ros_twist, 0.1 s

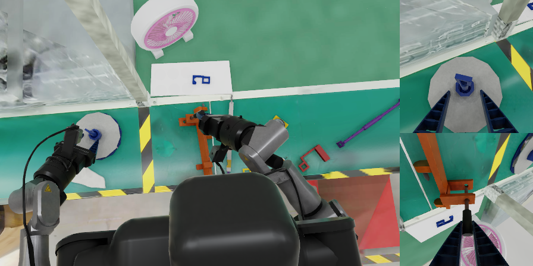R 360 -21 125, 47 49 -73, -6 85 53, 16. L 320 346 69, 65 -28 -70, -39 -92 0, 49. Camera 129 3 1147, 17 -1 -99, -8 -100 0

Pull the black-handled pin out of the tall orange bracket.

right_twist: {linear: {x: 0.002, y: -0.032, z: 0.039}, angular: {x: 0.00, y: 0.00, z: 0.00}}
right_gripper: {position: 0.000}
left_twist: {linear: {x: 0.000, y: 0.000, z: 0.000}, angular: {x: 0.00, y: 0.00, z: 0.00}}
left_gripper: {position: 0.050}
